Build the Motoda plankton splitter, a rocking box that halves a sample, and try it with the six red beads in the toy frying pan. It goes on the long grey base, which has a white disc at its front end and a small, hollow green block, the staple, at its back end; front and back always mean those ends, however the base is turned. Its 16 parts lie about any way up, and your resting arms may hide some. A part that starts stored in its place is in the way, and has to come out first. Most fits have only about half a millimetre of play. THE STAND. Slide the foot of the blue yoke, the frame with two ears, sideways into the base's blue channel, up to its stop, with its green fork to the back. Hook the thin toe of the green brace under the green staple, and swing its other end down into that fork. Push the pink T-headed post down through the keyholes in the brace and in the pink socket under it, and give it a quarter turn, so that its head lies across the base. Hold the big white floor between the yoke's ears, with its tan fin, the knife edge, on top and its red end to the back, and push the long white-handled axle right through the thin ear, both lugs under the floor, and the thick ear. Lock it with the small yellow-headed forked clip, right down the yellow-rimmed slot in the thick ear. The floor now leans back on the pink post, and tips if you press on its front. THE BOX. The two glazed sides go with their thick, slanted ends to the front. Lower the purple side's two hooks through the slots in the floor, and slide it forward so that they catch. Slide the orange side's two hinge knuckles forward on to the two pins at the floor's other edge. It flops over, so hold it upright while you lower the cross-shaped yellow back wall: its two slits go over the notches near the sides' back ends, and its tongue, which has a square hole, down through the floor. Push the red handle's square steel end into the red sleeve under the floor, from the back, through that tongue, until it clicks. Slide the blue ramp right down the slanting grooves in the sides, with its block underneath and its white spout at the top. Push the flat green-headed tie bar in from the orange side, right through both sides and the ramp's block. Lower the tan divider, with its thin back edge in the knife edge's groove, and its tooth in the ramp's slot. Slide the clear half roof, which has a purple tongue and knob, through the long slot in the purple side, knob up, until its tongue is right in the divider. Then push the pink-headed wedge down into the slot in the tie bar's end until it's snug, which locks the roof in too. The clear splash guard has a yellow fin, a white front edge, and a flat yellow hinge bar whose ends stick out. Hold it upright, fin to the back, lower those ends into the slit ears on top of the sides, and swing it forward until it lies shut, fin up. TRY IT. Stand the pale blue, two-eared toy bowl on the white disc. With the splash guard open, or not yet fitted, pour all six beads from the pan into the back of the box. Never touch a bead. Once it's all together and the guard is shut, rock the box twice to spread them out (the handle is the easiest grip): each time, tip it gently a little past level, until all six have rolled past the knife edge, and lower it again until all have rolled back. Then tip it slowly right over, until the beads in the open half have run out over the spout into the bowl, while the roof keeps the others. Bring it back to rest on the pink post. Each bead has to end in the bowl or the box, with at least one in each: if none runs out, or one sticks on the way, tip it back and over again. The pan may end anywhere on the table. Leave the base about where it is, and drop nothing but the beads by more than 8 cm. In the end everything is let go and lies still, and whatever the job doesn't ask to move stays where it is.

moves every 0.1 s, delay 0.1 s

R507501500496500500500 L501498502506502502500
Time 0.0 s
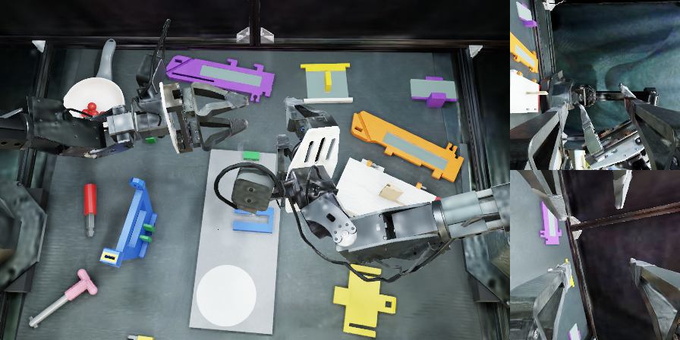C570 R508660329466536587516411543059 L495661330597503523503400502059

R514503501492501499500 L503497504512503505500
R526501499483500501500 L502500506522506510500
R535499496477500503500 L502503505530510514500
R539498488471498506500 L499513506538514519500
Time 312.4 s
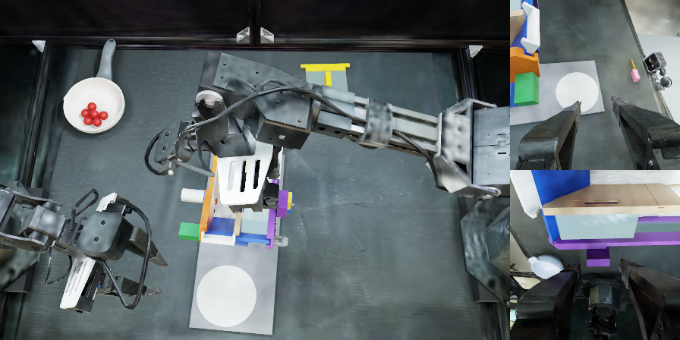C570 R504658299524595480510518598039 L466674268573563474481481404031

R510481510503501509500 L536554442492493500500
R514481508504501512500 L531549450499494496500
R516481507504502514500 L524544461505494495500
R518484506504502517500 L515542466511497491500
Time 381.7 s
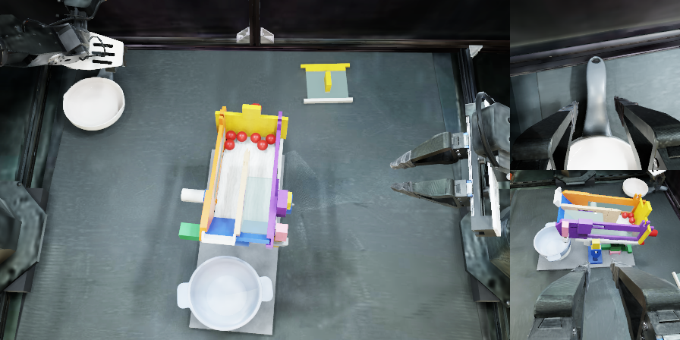C570 R540643299413548509510499600020 L421711385509587548599498486037

L506488492
L504482489
L501472485500502499500
L498466483
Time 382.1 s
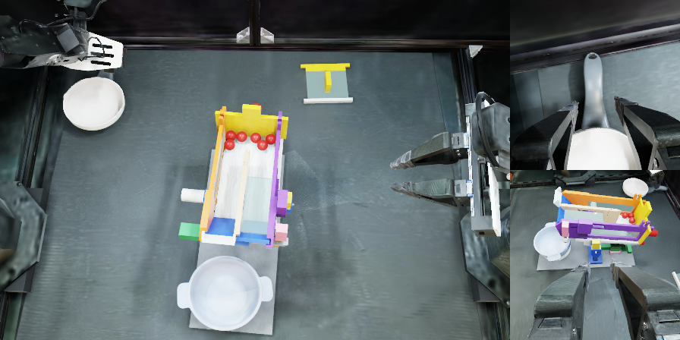C570 R540643299413548509510499600020 L421707383508587548599499484037

L506447481502506497500
L513433481504510495500
L524429476504515494500
L531431475503519494500
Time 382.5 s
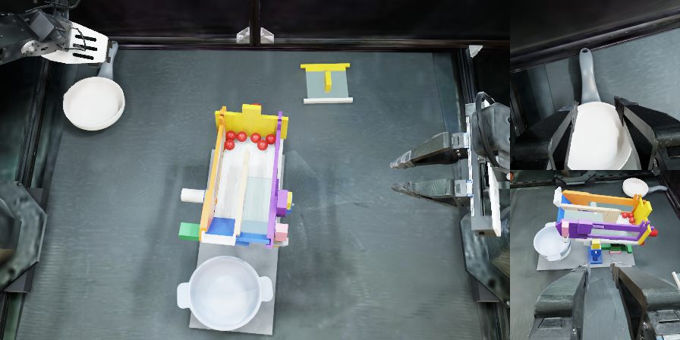C570 R540643299413548509510499600020 L422690376515586549597498475037

L544439474503524494500
L553445476503526493500
L564461482503528493512
L571473486503529493512
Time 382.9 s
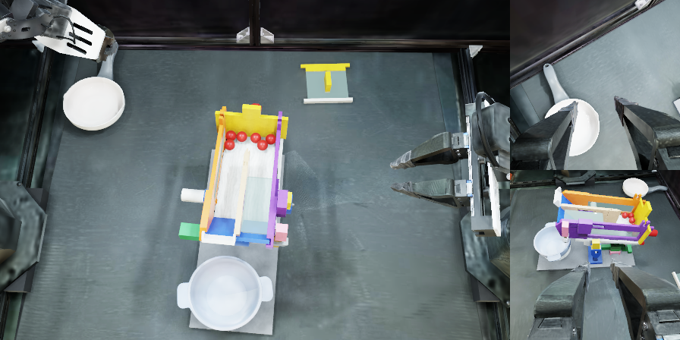C570 R540643299413548509510499600020 L437671368534583544585494447040

L578487491503529494507
L583493495504529493500
L584503499503527492500
L583509502503525492500
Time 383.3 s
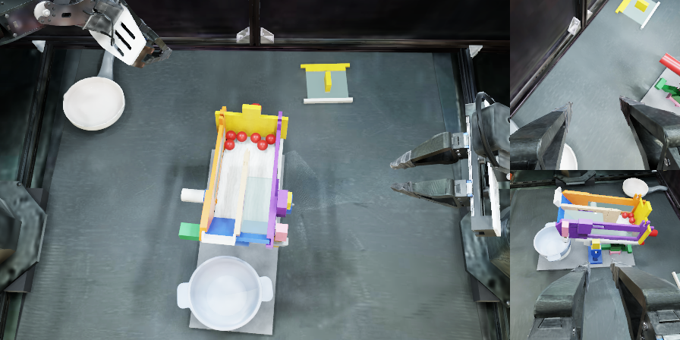C570 R540643299413548509510499600020 L462668365552579531559493420049

L581516504503522493500
L579520505503521493500
L576526507502520493500
L574530509501518494500
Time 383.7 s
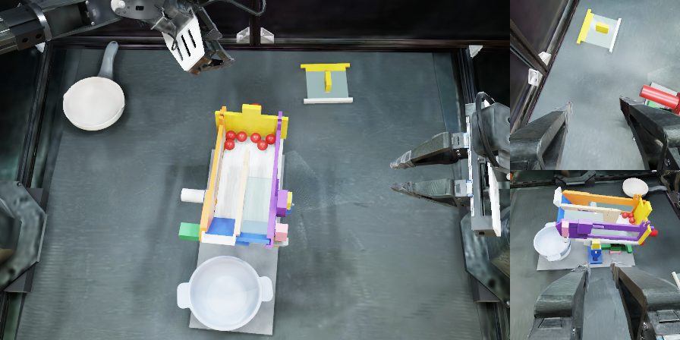C570 R540643299413548509510499600020 L488676367564575517533493406049

L571534510501516494500
L569536509501515494500
L563536509501513495500
L558534509501511495500
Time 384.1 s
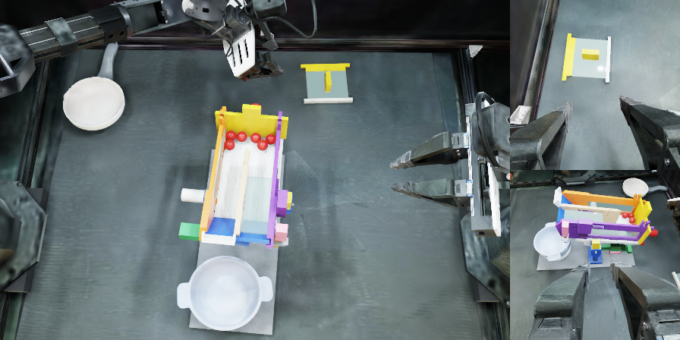C570 R540643299413548509510499600020 L510693372569572505513494401049

L548528507501508495500
L539523507501505496500
L529513501501503497500
L522506498500502498500
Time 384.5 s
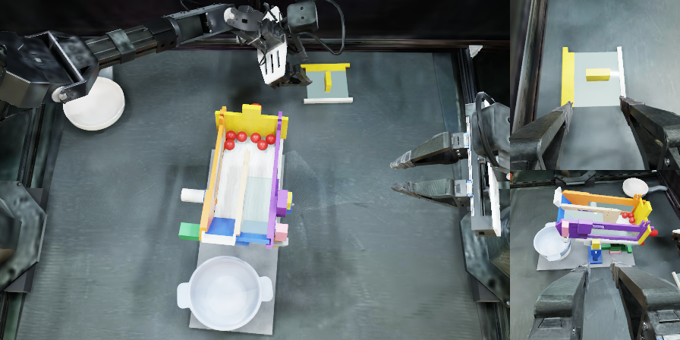C570 R540643299413548509510499600020 L524708375570571499505494400049

L516495496
L512489495
L509485495
L508486496
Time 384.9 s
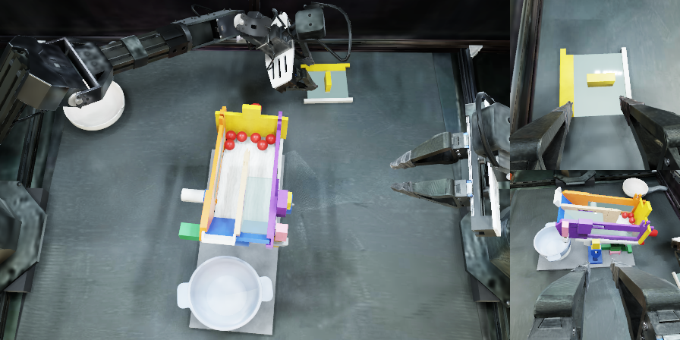C570 R540643299413548509510499600020 L527711376570572498503494400049

L508486496
L508486496
L507487496
L505489498
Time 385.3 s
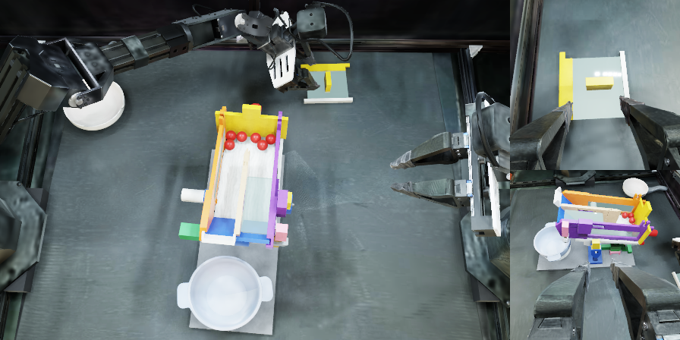C570 R540643299413548509510499600020 L528710375570571498503494400049

L503492499
L501493501
L500493502
L501493501
L500494502
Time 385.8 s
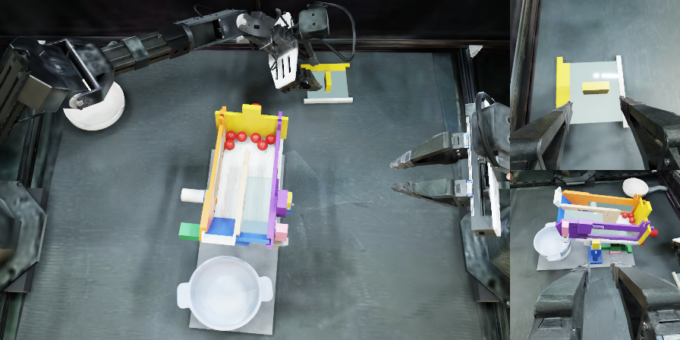C570 R540643299413548509510499600020 L528709374571570498503494400049

L500496500
L500498500
hold
L499502500
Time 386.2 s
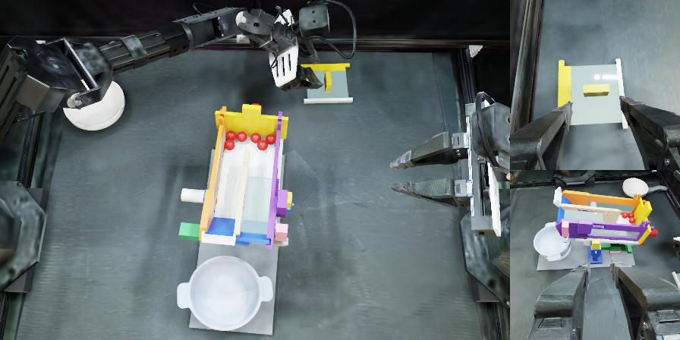C570 R540643299413548509510499600020 L529708374572570498503494400049

L499502500
hold
L499502500
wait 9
L504506499
L509511499500501501500
L513515498
L515521497
L514521495
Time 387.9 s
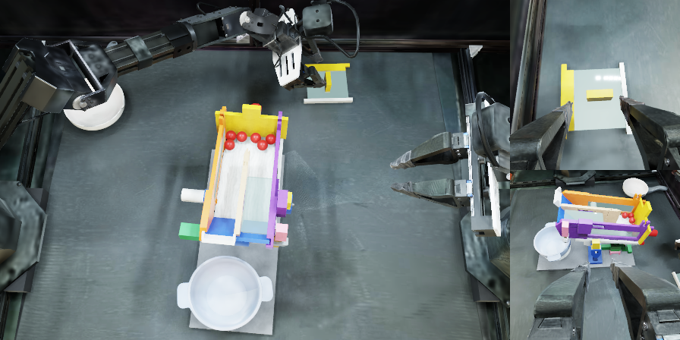C570 R540643299413548509510499600020 L531709375572570498503495400049

L513519495
L508515496
L505511498
L503509497
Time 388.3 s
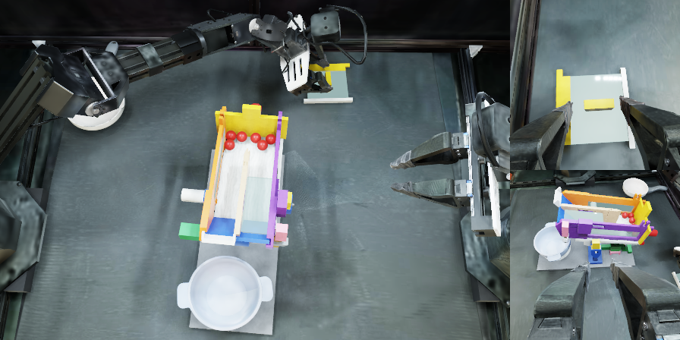C570 R540643299413548509510499600020 L534712375571570498503495400049

L502510498
L502509498
L501510497
L501506497
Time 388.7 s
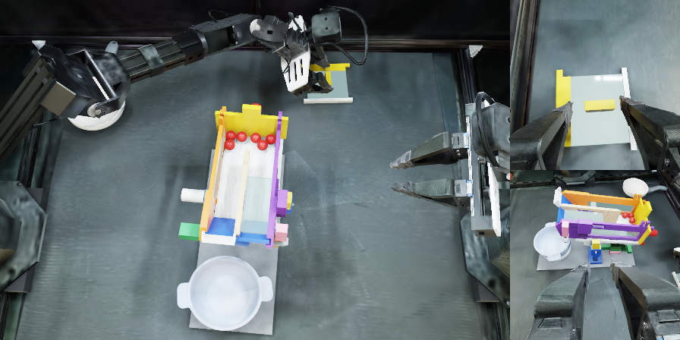C570 R540643299413548509510499600020 L534713375571570498502495400049

L501504497
L501503499
hold
hold
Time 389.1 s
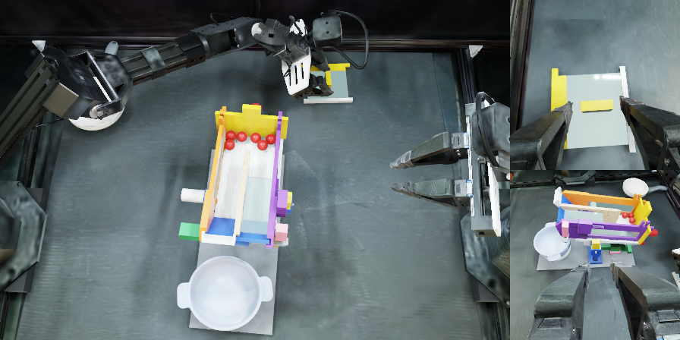C570 R540643299413548509510499600020 L535714374571571497502494400049

hold
hold
L500499500500500500460
L500500500500500500460
L500500500500500500465
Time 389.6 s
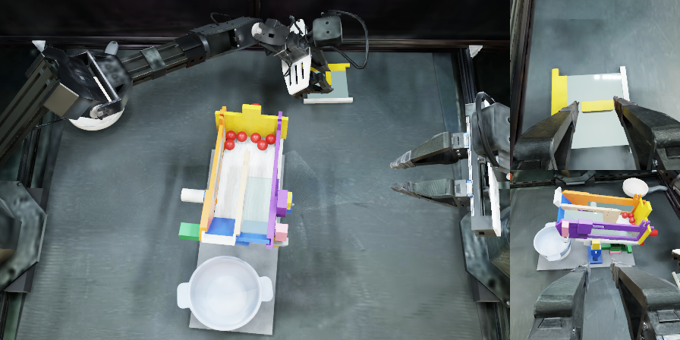C570 R540643299413548509510499600020 L535714374571571497502494400033

L500500500500500500470
L500500500500500500470
L500500500500500500470
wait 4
L501495501500500499490
L502491501
L501483501501500498490
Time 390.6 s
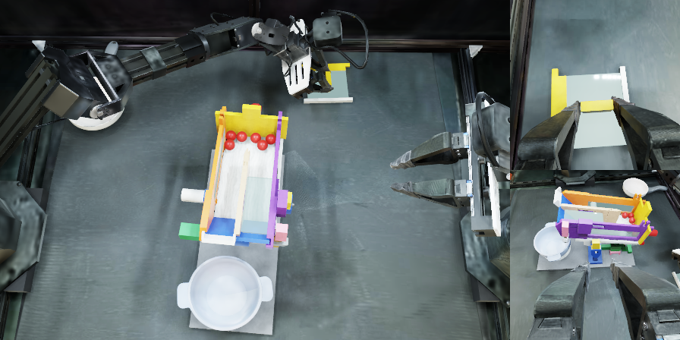C570 R540643299413548509510499600020 L535714374571570497502494400031

L500477501
L496483505500499500490
L492488509500498500490
L490473507499498500490
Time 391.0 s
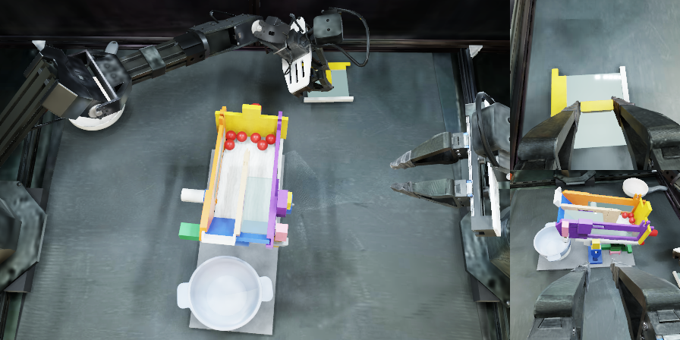C570 R540643299413548509510499600020 L535713374570571497502493400031

L490457504498498499490
L491460505
L493475505499498499490
L483467498494497500490
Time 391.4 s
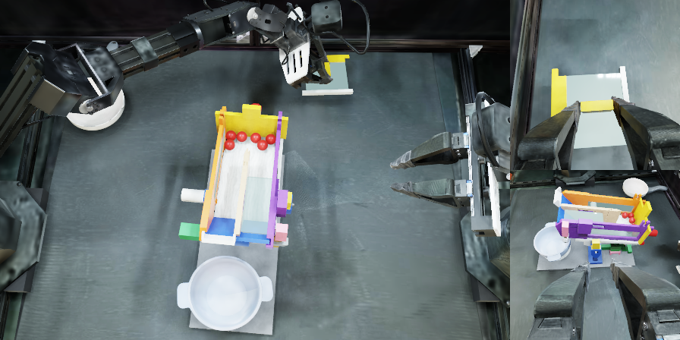C570 R540643299413548509510499600020 L533705373570571496503491400031

L474447489489497500490
L480449493492498499490
L490465500497499498490
L482466491491498499490
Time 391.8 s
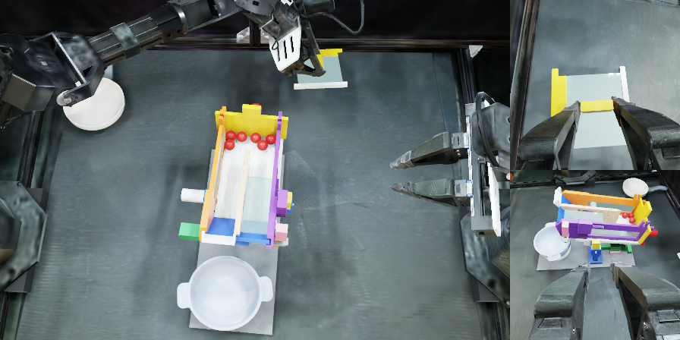C570 R540643299413548509510499600020 L528694370570571490505482402031

L470452480484497500490
L475453486488497499490
L486468497496498498490
L480469489490498500490
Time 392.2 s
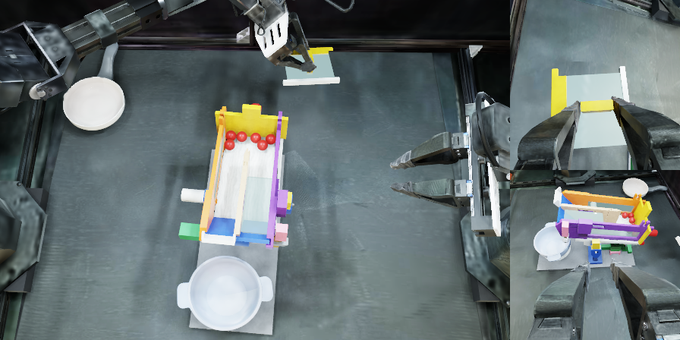C570 R540643299413548509510499600020 L522682365570569483507469405031

L468456476482498500490
L473459483486499499490
L485472496494499498490
L480471488488498499490
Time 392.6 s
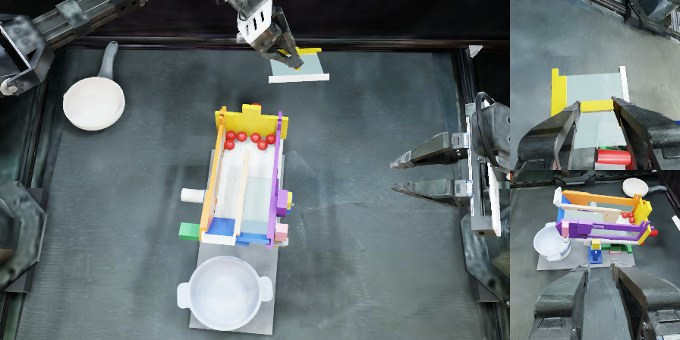C570 R540643299413548509510499600020 L515671359570566474508455411031

L469457474479498500490
L461442467472499499490
L460438465468499499490
L462440466462500499490
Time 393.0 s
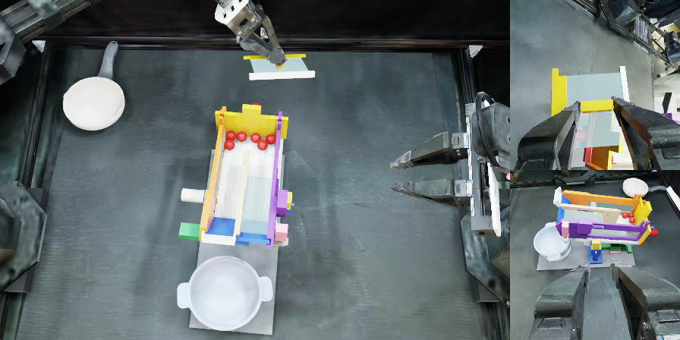C570 R540643299413548509510499600020 L506657350570558458511434426031

L466439466458501498490
L475452475458503496490
L483464484459504495490
L491479494462504495490
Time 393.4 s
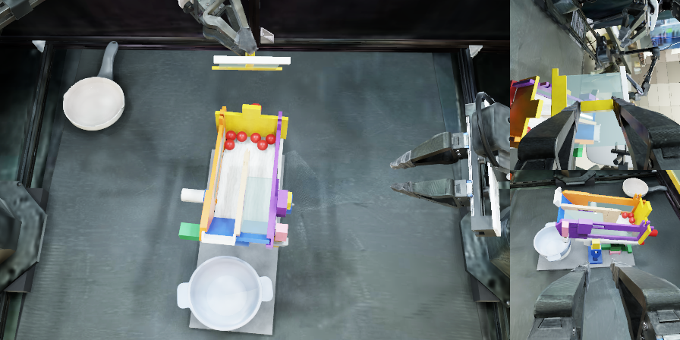C570 R540643299413548509510499600020 L496638340570531435509407466031

L497492501465505494490
L503512501469506494490
L506526499472507494490
L504536497481505495490
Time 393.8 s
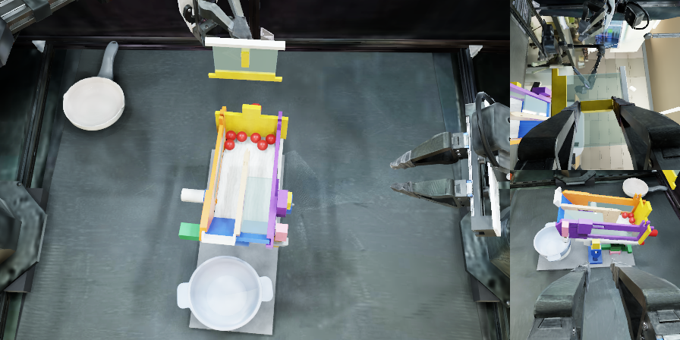C570 R540643299413548509510499600020 L496636338566499425502400504031

L502539495488503496490
L501534493494502499490
L502528493497501501490
L501517495
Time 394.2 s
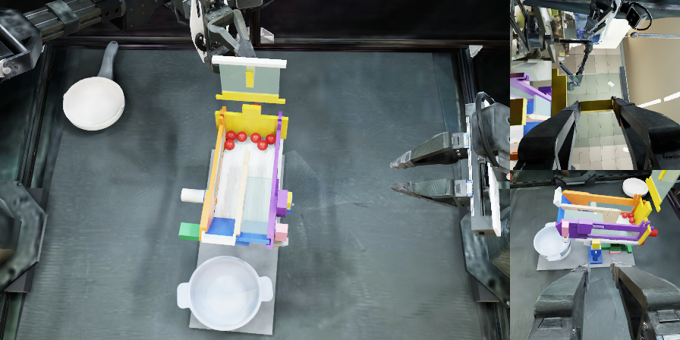C570 R540643299413548509510499600020 L497647337563488424500401516031

L500511496
L499506498
L499505499
L499505499
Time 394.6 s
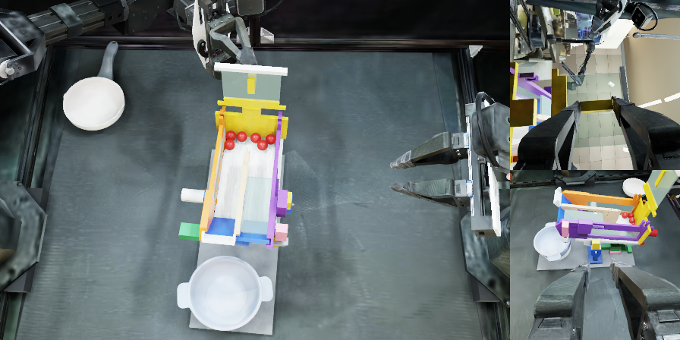C570 R540643299413548509510499600020 L497649337563488424501401516031

L499503499
L499501499
hold
hold
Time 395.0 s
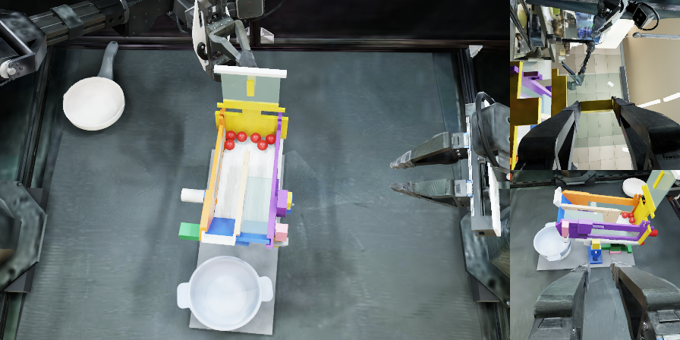C570 R540643299413548509510499600020 L497650336563487424501401517031

hold
L500503498
L500506497501500500490
L499508496
L500508496
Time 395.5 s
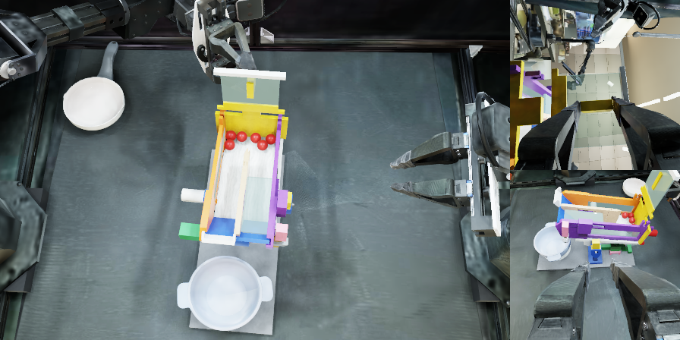C570 R540643299413548509510499600020 L497651336563487424500401517031

L500506498
L500504499
hold
hold
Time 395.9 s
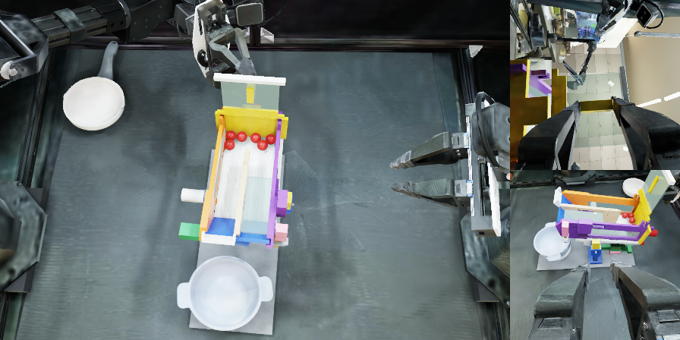C570 R540643299413548509510499600020 L497653335563487424500401517031

hold
L500504500
L500505500
L500507499
L499508499
L499508499
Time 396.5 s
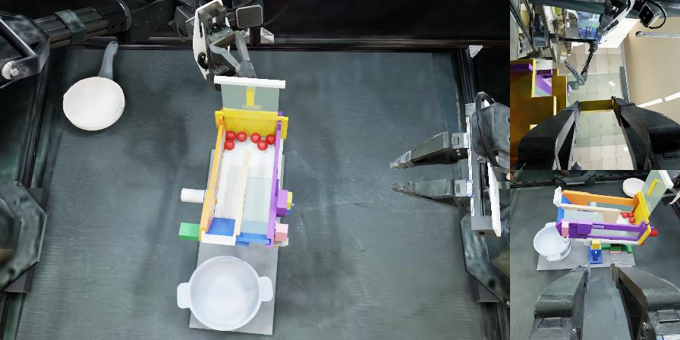C570 R540643299413548509510499600020 L497655335563487424500401516031

L500510498
L500507498500501501490
L500505499
hold
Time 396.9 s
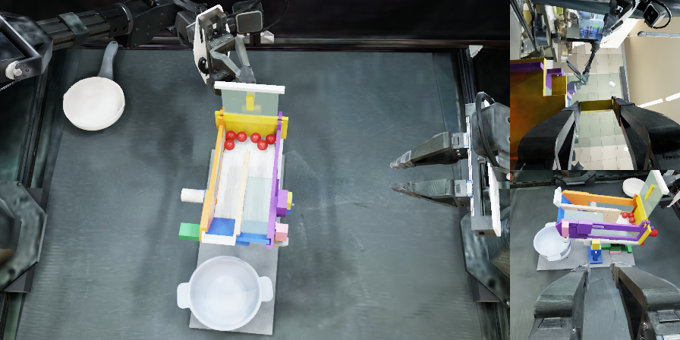C570 R540643299413548509510499600020 L497657334563488424501401516031

hold
L500501500
L500500500
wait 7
L500496500501500499507
L500492500
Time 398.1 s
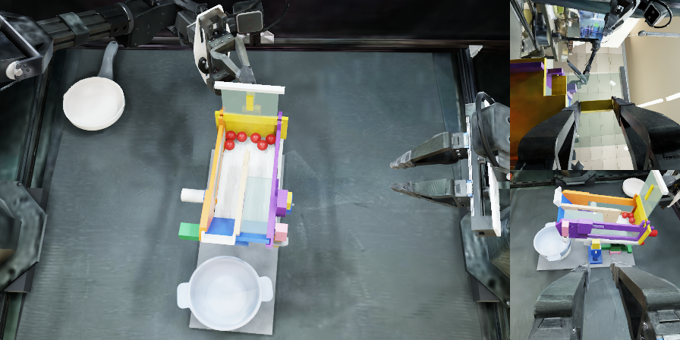C570 R540643299413548509510499600020 L497657334563488423501401516031

L500493499503500498500
L500493499504500498500
L500493499505499498500
L500492498506499497500
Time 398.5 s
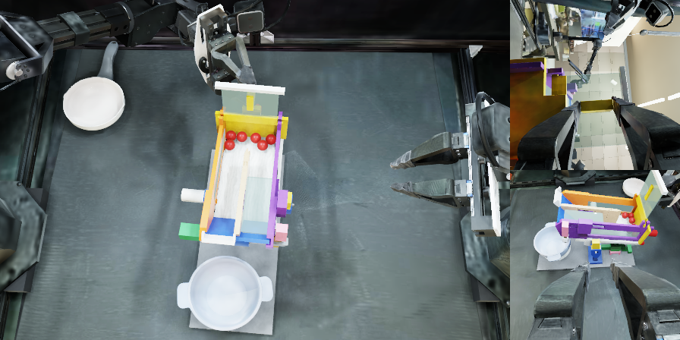C570 R540643299413548509510499600020 L497657334562489423501401515032

L500492498507499497500
L499493498507500497500
L499493498507500498500
L499493498507499498500
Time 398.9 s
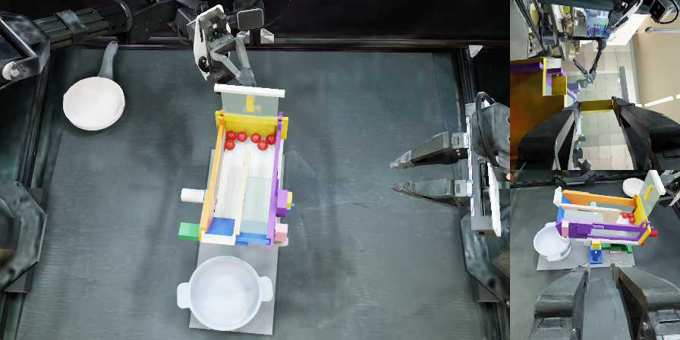C570 R540643299413548509510499600020 L497657334562493422500400510032

L499494498505499498500
L499495499503499498500
L498495498504499498500
L498495497506499498500
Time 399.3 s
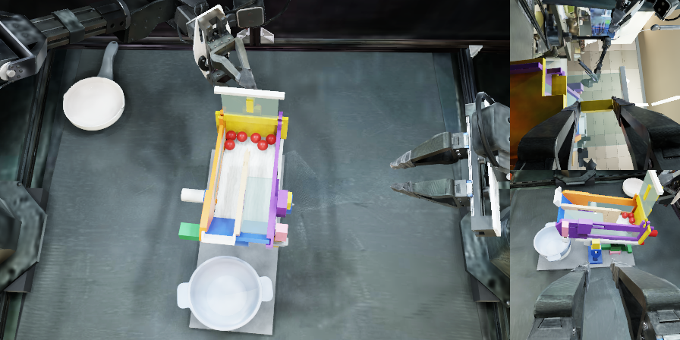C570 R540643299413548509510499600020 L497657333562496422500400506032

L498495497507499498500
L498496497507500498500
L498496497507500498500
L498495497508499498500
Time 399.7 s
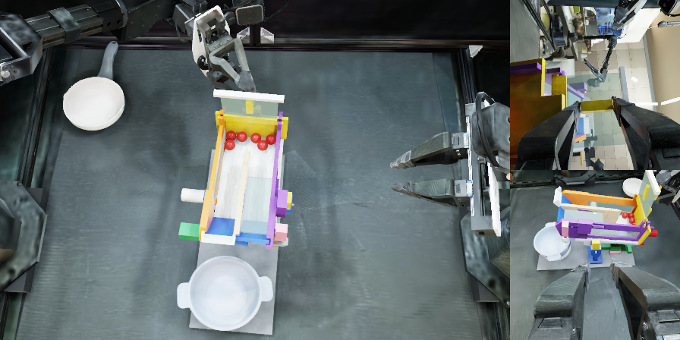C570 R540643299413548509510499600020 L497657332562500422499400499032

L499494496510499498500
L498494495510499498500
L498495495510499498500
L498495496511499498500
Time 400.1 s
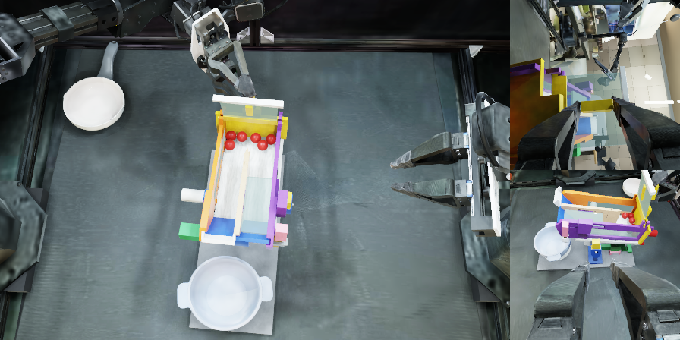C570 R540643299413548509510499600020 L496657331562507422498401489032

L498496496511499498500
L498496496510500498500
L499498497506500498500
L499501500502499499500
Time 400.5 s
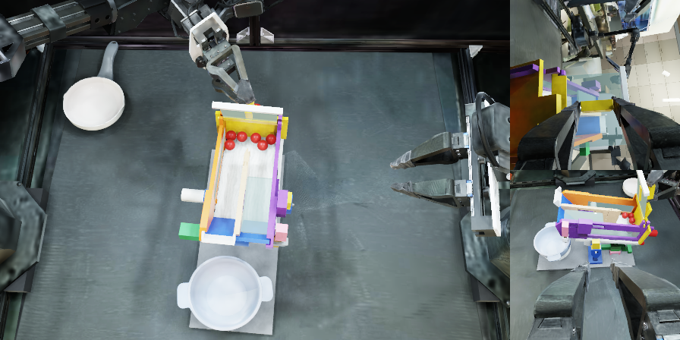C570 R540643299413548509510499600020 L496657330562515423497402478032

hold
hold
hold
hold
hold
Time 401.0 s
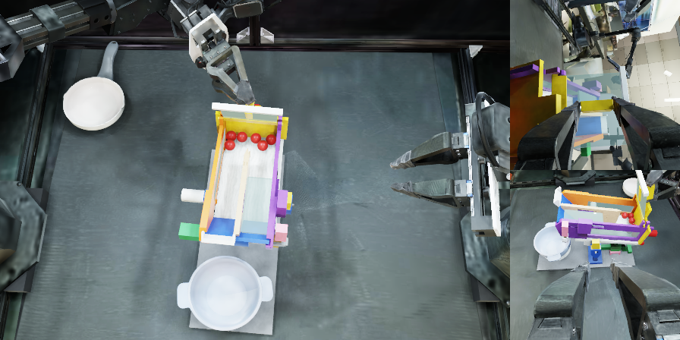C570 R540643299413548509510499600020 L496657330563515424497403478032

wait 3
L499497500
L499495500501500499500
L499495497507500498500
L499495494513500498500
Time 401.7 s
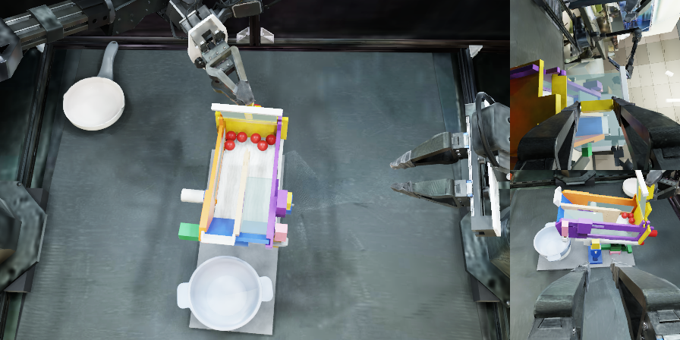C570 R540643299413548509510499600020 L496657329563516424496403476032

L499496491520500498500
L499497489524500497500
L499498489525500497500
L499498489525499497500
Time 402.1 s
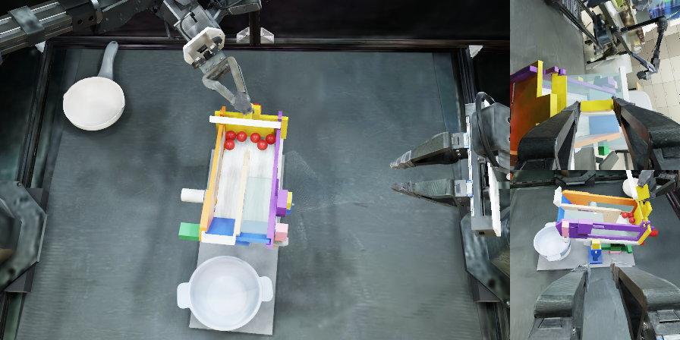C570 R540643299413548509510499600020 L496657327564533430494412453032

L499500489526500497500
L500500490526499497500
L500501490525499497500
L500501491525499496500
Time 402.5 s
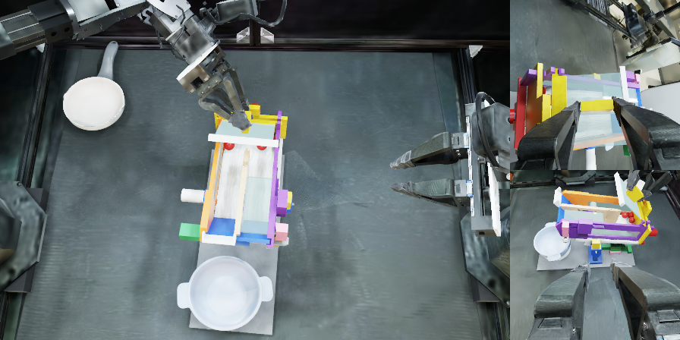C570 R540643299413548509510499600020 L495659323565551444492431428032

L500502491525500496500
L501503492526499497500
L501504492525499497500
L501505493525500496500
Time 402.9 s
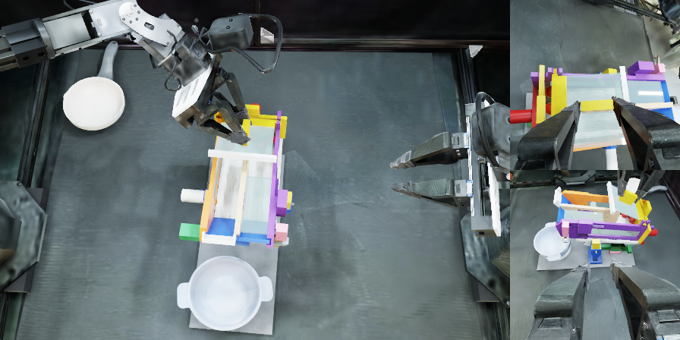C570 R540643299413548509510499600020 L495662321568564463490458410032

L501503494520499497500
L501502495516499498500
L502503497509499499500
L503504499503500500500
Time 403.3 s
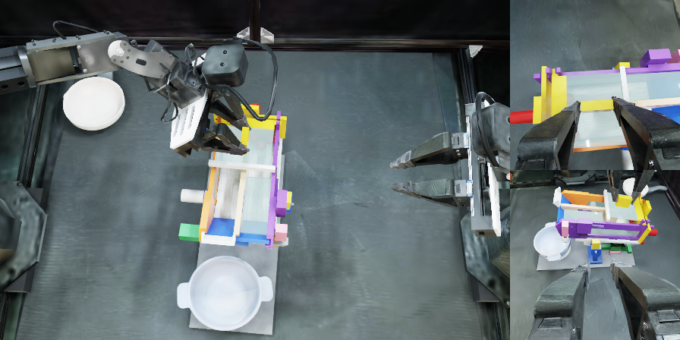C570 R540643299413548509510499600020 L494664319569569479489481402032

L503502499
L502501499
L502501499
L502501499
L503501500
L502501499
L502501499
L502501499
L502501500
L502500499
